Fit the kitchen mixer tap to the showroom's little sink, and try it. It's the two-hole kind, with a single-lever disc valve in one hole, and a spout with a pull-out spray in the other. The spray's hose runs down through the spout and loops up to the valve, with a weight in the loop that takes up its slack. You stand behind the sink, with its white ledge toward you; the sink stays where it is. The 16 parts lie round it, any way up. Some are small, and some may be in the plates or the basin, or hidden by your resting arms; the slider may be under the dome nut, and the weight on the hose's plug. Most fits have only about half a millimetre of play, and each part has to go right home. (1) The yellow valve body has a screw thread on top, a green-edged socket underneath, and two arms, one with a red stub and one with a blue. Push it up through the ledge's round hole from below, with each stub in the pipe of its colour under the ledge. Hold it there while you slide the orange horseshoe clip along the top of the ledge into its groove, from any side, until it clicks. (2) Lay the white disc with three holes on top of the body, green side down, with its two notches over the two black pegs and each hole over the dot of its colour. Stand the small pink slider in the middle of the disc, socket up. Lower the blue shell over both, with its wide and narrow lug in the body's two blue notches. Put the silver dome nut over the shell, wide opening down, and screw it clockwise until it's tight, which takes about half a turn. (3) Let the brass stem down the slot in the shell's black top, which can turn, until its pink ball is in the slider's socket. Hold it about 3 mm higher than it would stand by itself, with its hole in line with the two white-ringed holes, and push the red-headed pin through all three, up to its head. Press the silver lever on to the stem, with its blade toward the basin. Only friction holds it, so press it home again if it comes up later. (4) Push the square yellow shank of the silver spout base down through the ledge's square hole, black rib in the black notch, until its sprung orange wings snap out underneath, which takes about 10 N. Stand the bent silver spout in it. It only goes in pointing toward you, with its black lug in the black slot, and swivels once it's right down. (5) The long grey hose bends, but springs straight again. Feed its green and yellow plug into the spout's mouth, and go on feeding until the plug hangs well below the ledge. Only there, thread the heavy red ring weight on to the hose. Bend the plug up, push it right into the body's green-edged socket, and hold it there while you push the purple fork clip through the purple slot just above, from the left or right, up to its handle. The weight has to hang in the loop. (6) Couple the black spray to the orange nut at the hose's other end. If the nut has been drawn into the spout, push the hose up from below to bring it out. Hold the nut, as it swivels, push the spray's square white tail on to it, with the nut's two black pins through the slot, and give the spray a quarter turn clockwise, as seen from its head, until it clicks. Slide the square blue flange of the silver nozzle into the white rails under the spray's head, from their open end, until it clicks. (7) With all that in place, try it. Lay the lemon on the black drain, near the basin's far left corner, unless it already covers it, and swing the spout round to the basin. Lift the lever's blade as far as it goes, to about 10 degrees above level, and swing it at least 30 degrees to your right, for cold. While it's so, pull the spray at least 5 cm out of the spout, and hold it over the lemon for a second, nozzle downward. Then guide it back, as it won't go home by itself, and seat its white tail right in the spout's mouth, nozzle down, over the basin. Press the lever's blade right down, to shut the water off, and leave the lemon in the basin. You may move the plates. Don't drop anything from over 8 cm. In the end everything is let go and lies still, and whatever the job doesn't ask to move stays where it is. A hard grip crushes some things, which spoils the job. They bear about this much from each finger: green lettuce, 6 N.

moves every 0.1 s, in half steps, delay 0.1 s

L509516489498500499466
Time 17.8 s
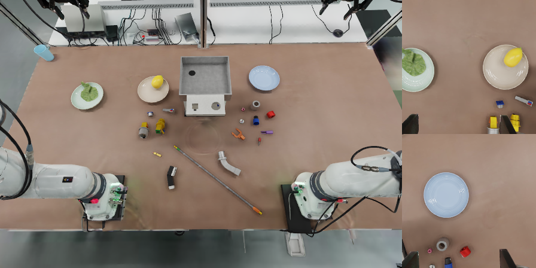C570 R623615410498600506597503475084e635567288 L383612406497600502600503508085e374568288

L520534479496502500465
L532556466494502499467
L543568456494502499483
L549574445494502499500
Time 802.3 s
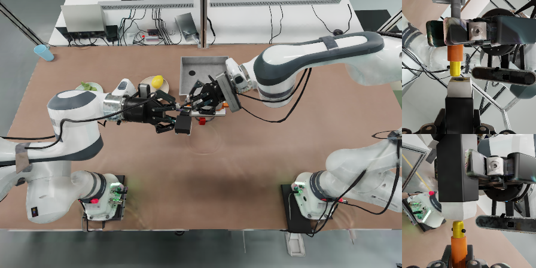C570 R483632321410533470455434560015e648582313 L490613306599501487510425565028e330576258

L491508495
L490508494
L490508494
L490508494
L490508494
L490508494
L491506495
L490502497
L492498498
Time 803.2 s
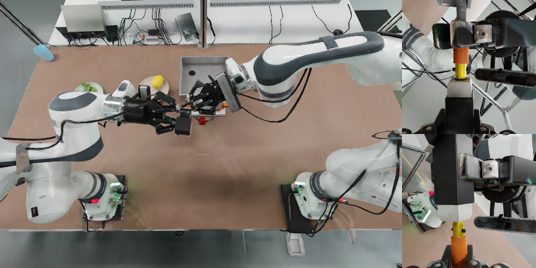C570 R483632321410533470455434560015e648582313 L489615306599502487511425565028e330576258

L493494500
L493494500
L493494500
L493494500
L493494500
L493494500
L493494500
L493494500
L493494500
L494494499
L494494499
L495494497
L497496498
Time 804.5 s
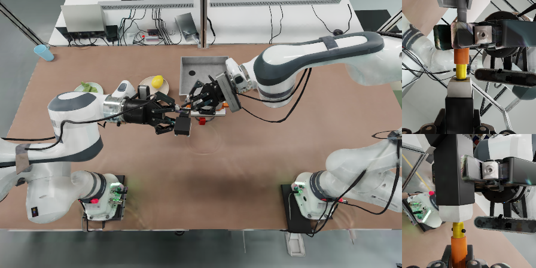C570 R483632321410533470455434560015e648582313 L489615306599502487510424565028e330576258

L497496498
L497498498
hold
L497500501
L498500503
L499502506
L500504507
L502506508
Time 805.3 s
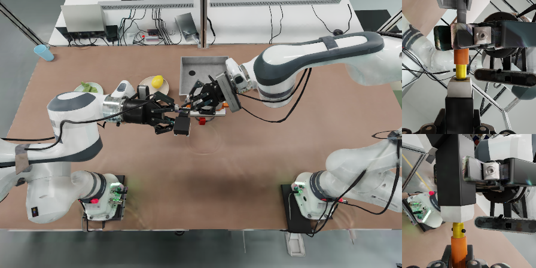C570 R483632321410533470455434560015e648582313 L488615306599502487510424565028e329576258

L504508509
L504510512
L505512515
L506516517
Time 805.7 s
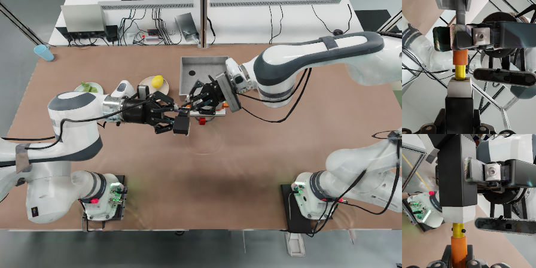C570 R483632322410533471455434560015e648582313 L488615307599500487509424565028e329576258

L506518517
L507520520
L508524521
L509524520
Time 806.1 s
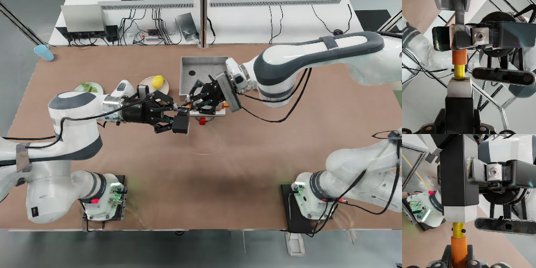C570 R483632322410533471456434561015e648582313 L488615307599499487508424565028e329577259

L509524520
L510524518
L510524518
L510524518
L510524518
L510524518
L510524518
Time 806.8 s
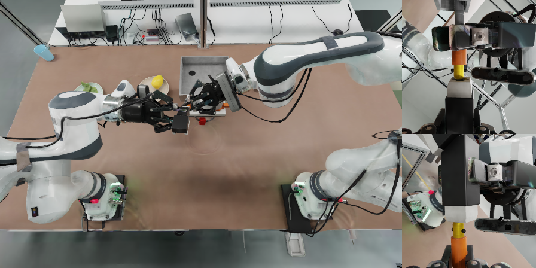C570 R483632322410534471456434561015e648582313 L488615307599498486508424565028e329576259

R499496497 L510522518
R498492496 L500500500500500500490
R497490493 L500500500
R495488492
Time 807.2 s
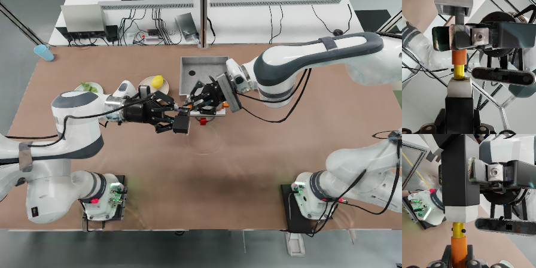C570 R484633322411534471455434560015e648582313 L488616308599498486508425565028e330576259

R495488492
R495488492 L499498497
R495488492 L501496494
R495488492 L501496491
R495488492 L503494488503500499490
R495488492 L503494488
R497488493 L502494489
R496490495 L502494489
R496490495 L502494489
R496490495 L502494489
R496490495 L502494489
R496490495 L502494489
R496490495 L502494489
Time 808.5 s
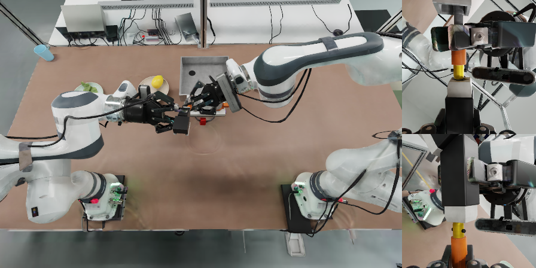C570 R484633322411534471455434560015e648582313 L488616307599498486508424564028e330576259

R498492496 L500496493
R497494501 L500496496
R500498504 L498496499
R500500507 L498496499
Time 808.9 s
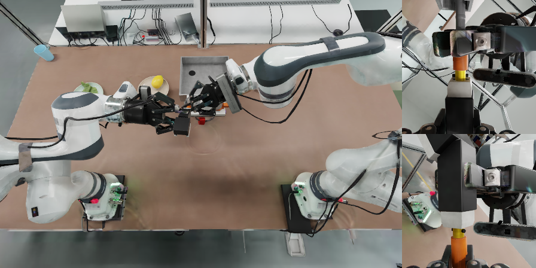C570 R483632320411534470455433560015e648582313 L489616306599498485508424564028e330576259

R501502510 L498496499
R501502510 L498496499
R501502510 L498496499
R501502510 L498496499
R501502510 L498496499
R501504510 L498496499
R501504510 L498496499
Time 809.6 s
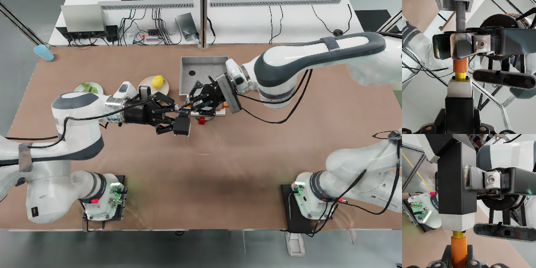C570 R483631320411534470455433559015e648582313 L489616307599498486508424564028e330576259

R501504510 L498496496
R501504510 L498496496
R501504510 L497496498
R501504510 L497494498
R499502509 L498494496
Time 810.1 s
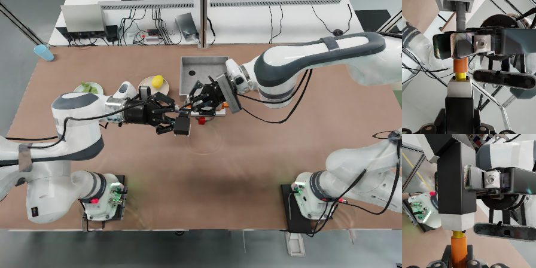C570 R483631320411534470455433560015e648582313 L489616307599499486508424564028e330576259

R499502509 L498494496
R500502507 L498494496
R500500507 L498494496
R500500504 L498494496
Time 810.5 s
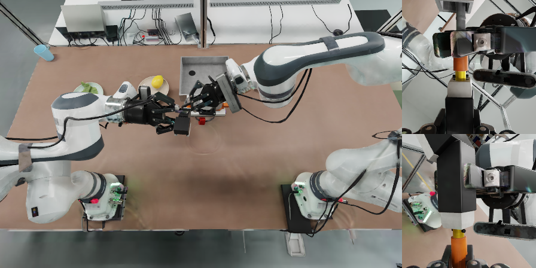C570 R483632321411534470455434560015e648582313 L489616307599499486508424564028e330576259

R500500504 L498494496
R500500504 L498496499
R500500504 L499498502
R500500504 L498500503
R500500504 L500502504
L500502504
L500502504
L500502504
R499496495 L500502504
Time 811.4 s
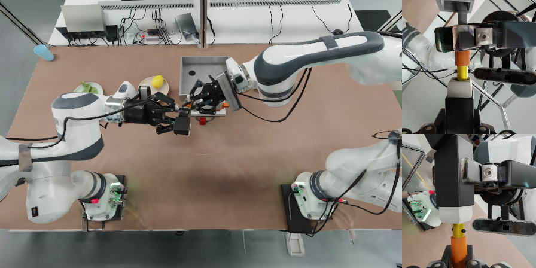C570 R483632322410534471455434561015e648582313 L489616307599499486508424564028e330576259

R500498493 L500502504
R500498493 L500502504
R500498493 L500502504
R500498493 L501502503
R500498493 L502504501
R500498493 L503504499
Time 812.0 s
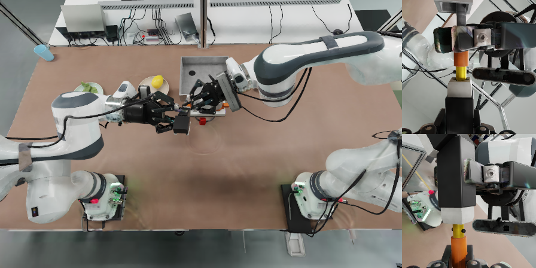C570 R483632322410534471456434561015e648582313 L488616307599498487507424565028e330576259

R500498493 L503506499
R500498493 L503506499
R500498493 L503506499
R499498495 L503506499
R499498495 L503506499
R500498496 L503506499
R500498496 L503506499
R500498496 L503506499
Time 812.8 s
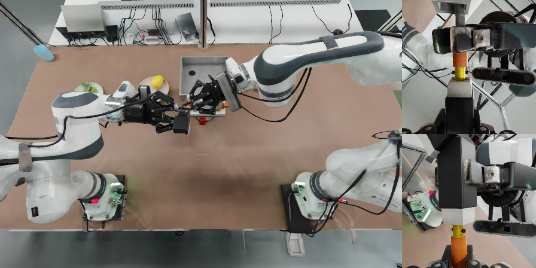C570 R483632322410534471455434561015e648582313 L488616307599498486507424564028e330576259

R500498496 L503504499
R500498496
hold
hold
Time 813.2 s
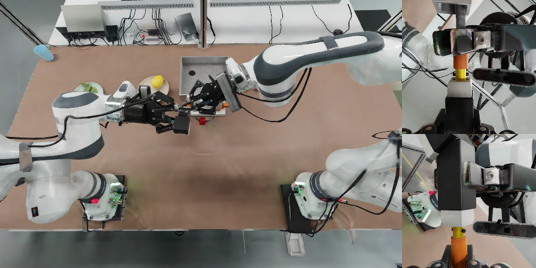C570 R483632322411534471455434560015e648582313 L488616307599498486507424564028e331576259

hold
hold
hold
hold
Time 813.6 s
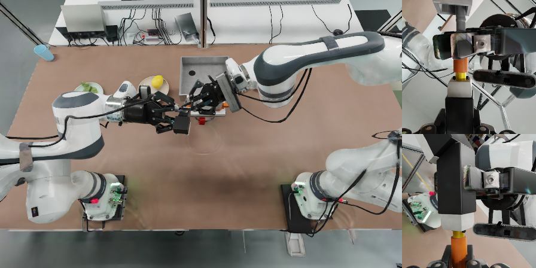C570 R483632321411534470455434560015e648582313 L488616307599498486508424564028e331575259

L502502501
L502504504
L501506505
L502506508
L502506508
L502506508
L503504507
L503504507
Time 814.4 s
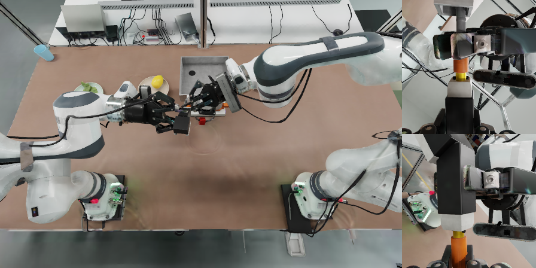C570 R483632321410534471455434561015e648582313 L488617308599498486508424564028e331575260

L503504507
L503504507
L503504507
L503504507
L501504505
L501504505
L501504503
L501504503
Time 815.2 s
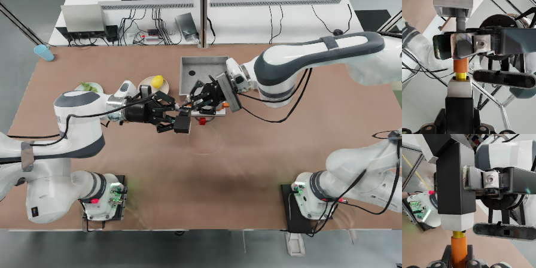C570 R484632322410534471456434561015e648582313 L489617308599498486508424564028e332575260

L501504503
L501504503
L501504503
L501504503
L501504503
L500506504
L501506505501498503490
L500508507
L502508508
L502508508
L502508508
L502508508
L500508507
L500508507
L500508507
L500508507
L500508507
L500508507500502507490
L500508507503504511490
L501508510501506514490
L501508510498508515490
L501506510497504512490
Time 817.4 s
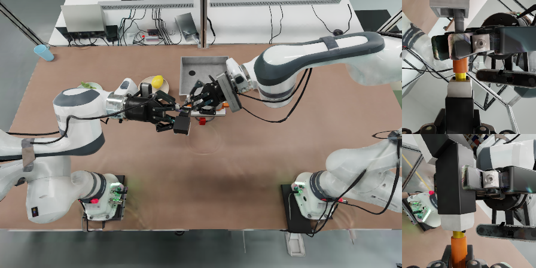C570 R484632322410534471456434561015e648582313 L489617308598502482513422562028e332575260

L501506510497500510490
L501506510497498505490
L501506510497498505490
L501506510497498505490
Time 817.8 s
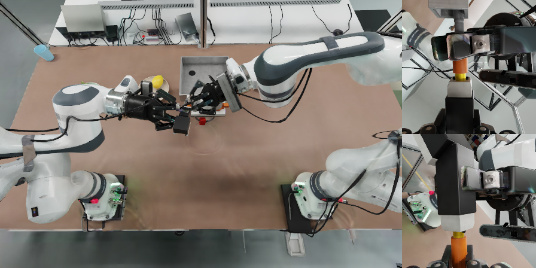C570 R484632322410534471456434561015e648582313 L489617308598504480516422561028e332575260

L501506510497498505490
L501506510495496504490
L501506510495496504490
L501506510496500507490
L501506510496502511490
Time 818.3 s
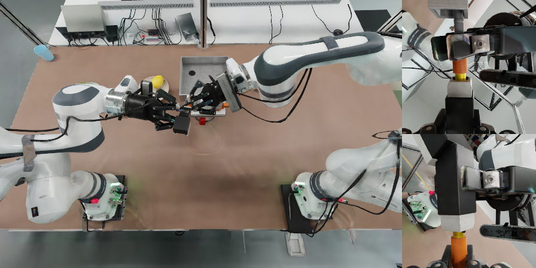C570 R484632322410534471456434561015e648582313 L489617308598504480516422561028e332575260

L501506510496504514490
L501504510496504514490
L502502508497502510490
R500500504 L501498505497500505490
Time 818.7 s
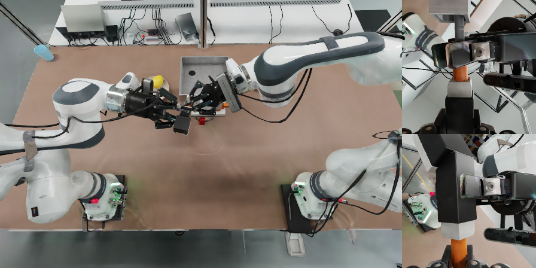C570 R483632321411533470455434561015e648582313 L489618308597509477522423560028e333574261

R500500504 L501498505
R500500504 L501498505
R500500504 L501498505
R500500504 L501498505
R500500504 L501498505
R500500504 L501498505
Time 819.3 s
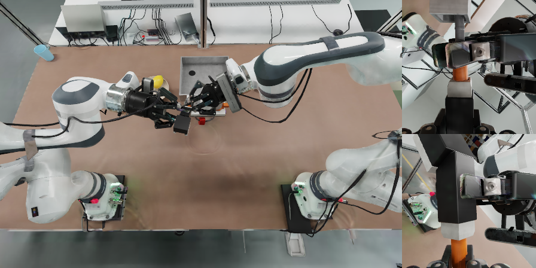C570 R483632321411533470455434561015e648582313 L489618308597510476523423560028e333574261

R500500504500498496490 L501498505499502506490
R500502504500496493490 L501498505499504509490
R501502503500492488490 L501498505499508513490
R501504503500488481490 L501500505500510516490
R501506503499486474490 L499502506499514521490
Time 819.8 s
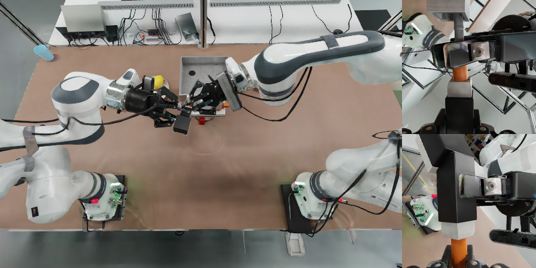C570 R484631320412533467453435560015e648581313 L489617308595514473528424559028e334573261

R500510504501484468490 L498504508499516525490
R500510507503484464490 L497506510500516528490
R499512509504484463490 L498506511501516526490
R498510508504482463490 L497506512501518526490
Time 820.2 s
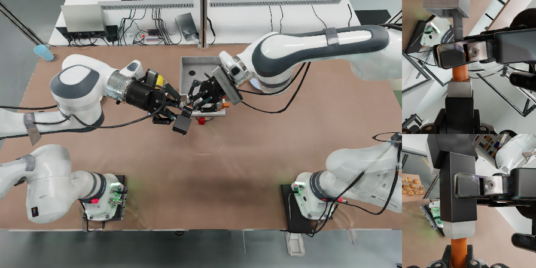C570 R485631319420541457440442555015e644577308 L489617307590526464543428554028e337572262

R497510510503482464490 L495504513502518527490
R496508511503484464490 L496502514501518529490
R497504512503484467490 L498500515501518529490
R497502512503484467490 L500498516502518527490
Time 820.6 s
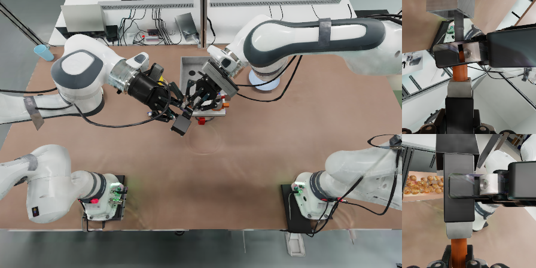C570 R485633319431551448427451548015e636575304 L489618307582536455556433548028e342570263

R500500512503484467490 L501496514502518527490
R500498512502486469490 L502494515503516525490
R498496511501486471490 L502490515503516525490
R498494511498488476490 L502488515504514521490
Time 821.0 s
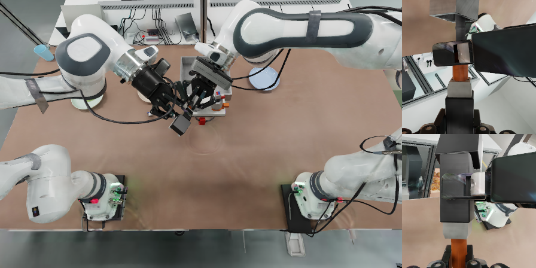C570 R486634319448562442415464537015e628577306 L489620307569549446572442539028e351567266

R497492510498490480490 L502488515503512518490
R494492510497492486490 L503488514503508514490
R492492509495496490490 L502488513503504511490
R491490507497498493490 L503486511501500505490
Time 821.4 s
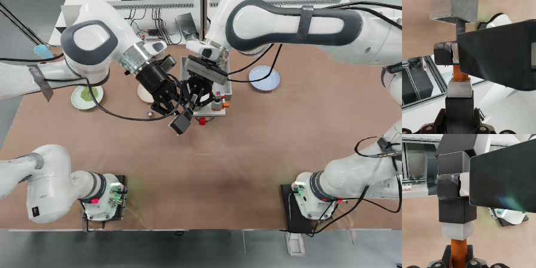C570 R487634319458567439409472532015e623579309 L489620307561555442579448534028e357566268

R490490505 L501486510
R490490505 L499484509
R488488504499506497490 L498484508
R488488504499506497490 L498484508
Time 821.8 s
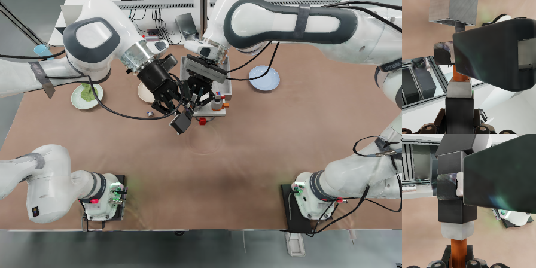C570 R487635319461567437408474529015e622581311 L489620308559556442580450533028e359565268

R488488504 L499484506
R488488504 L499484506
R488488504 L499484506
R488488504499502495490 L499484506502500504490
R491490504498500492490 L499484506501502505490
R491490504498498492490 L500484507503504507490
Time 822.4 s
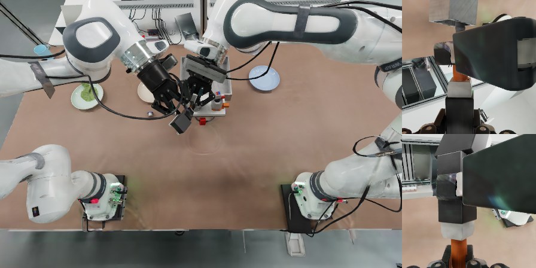C570 R487635320461568437408474529015e621581311 L489620308558557442581451532028e359565268

R491490504496498491490 L500484507502506508490
R491490504496498491490 L500484507502506508490
R491490504496498491490 L500484507502504508490
R491490504497500493490 L502484508501502505490
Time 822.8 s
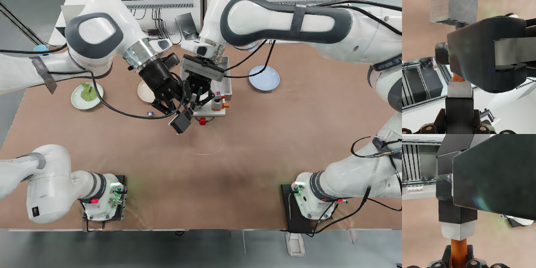C570 R487635319466569436406478527015e619583312 L489620308554559440584454529028e362565269

R488490504 L502484508
R488488504 L500484507
R488488504 L500484507
R489488503 L501484505
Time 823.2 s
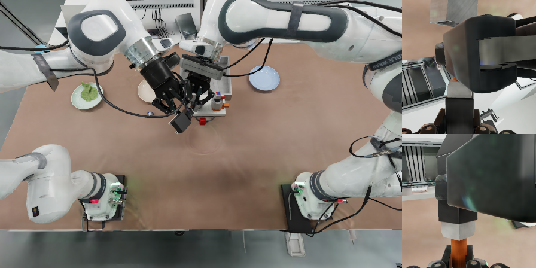C570 R487635320468569435405480525015e618584314 L489620308552560439585455528028e363565270

R489488503 L500484504
R489488503 L500484504
R489488503 L500484504
R489490503500504496490 L500484504502500501490
R489490503499502495490 L500484504502502504490
R490490501500500493490 L500484504
R490490501499500495490 L501486503
R490490501 L502486504
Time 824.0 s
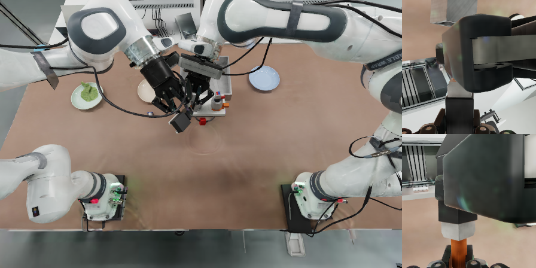C570 R487635320469569435405481525015e617584314 L489620308550561439586456527028e364565270

R490490501 L501486503
R490490501 L501486503
R488490500 L501486503
R488492500 L501486503
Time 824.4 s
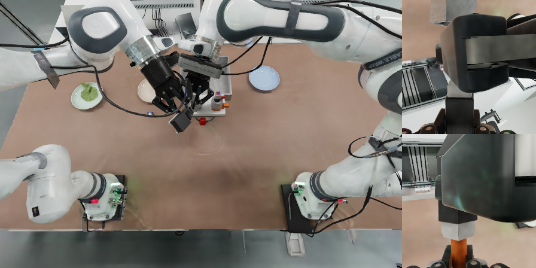C570 R487634320470569434405481524015e616585314 L489620308550561439586457527028e365565270

R488492500 L501486503
R488492500 L501486503
R489492498 L502488501
R489494498 L502488501
R489494498 L502490501
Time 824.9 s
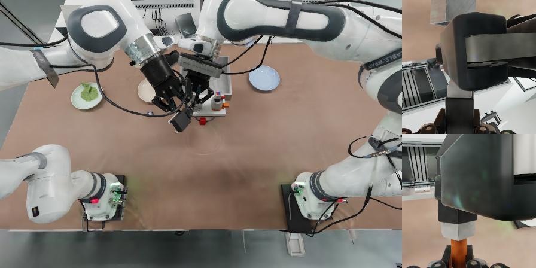C570 R487634320470569434405481524015e616585315 L489619309550562439586457527028e365565270

R490494497 L503490499
R491496499 L502488497
R490498501 L500486496
R492500502 L500484493
R491500504 L501482491
R491500504 L501482491
R491500504 L501482491
R491502504 L501484491
R491502504 L501484491
R491502504500504496490 L501484491
R491502504500504496490 L501484491
R491502504500504496490 L501484491
R491502504502504497490 L499484490
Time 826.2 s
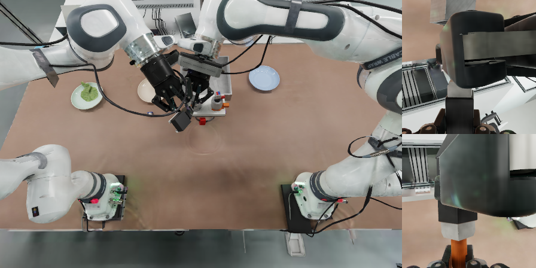C570 R487634320470569434405481524015e616586315 L489619309549562439586458527028e365565270

R491504504502504497490 L499486490
R490504505502504497490 L499486490
R490504505502504497490 L499488490
R489500503502504497517 L499488490
R489498503500504496517 L498488492
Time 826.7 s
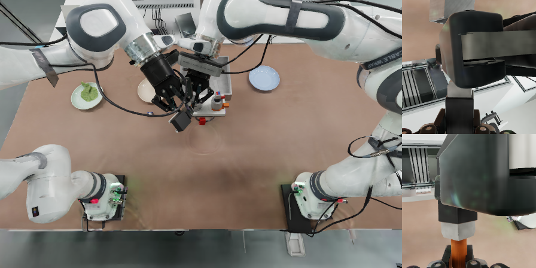C570 R487633320470569434405481524015e616586315 L489619309550562439586457527028e364565270

R489500503500504496517 L500490493
R490500505502506497510 L497494489
R491500518502512504500 L497498486
R495502527502518508500 L495500485
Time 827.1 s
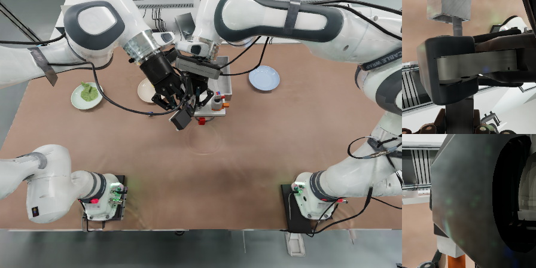C570 R486633317472568433404482522032e615585314 L489617309550562440586456527028e364565270

R494502529503526518500 L495500485
R498506527503530525500 L495500485
R505512526507536532500 L495500485
R505514526509542536500 L496500484
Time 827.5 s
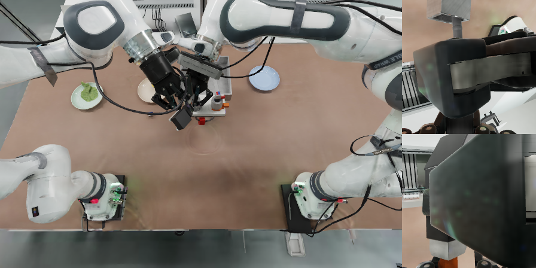C570 R484630317460563433408473530032e620583314 L489617310551562440586456527028e364565270

R506518529512546535500 L496502484
R507528532515548533500 L496504484
R508532533514548532500 L497506486
R508532530512546531500 L497506486
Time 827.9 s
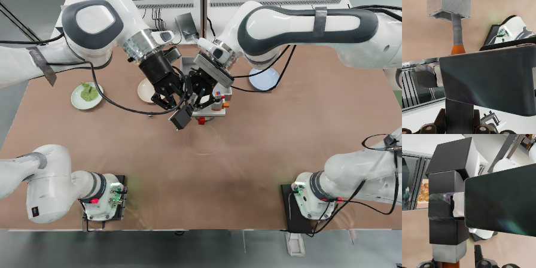C570 R483628318436551443423454545032e633577307 L489616309551562440586456527028e364565270

R509534531510544529500 L497506486
R510534534509540528500 L498506487
R513530533506532525500 L498506487
R515524533502526520500 L498506487
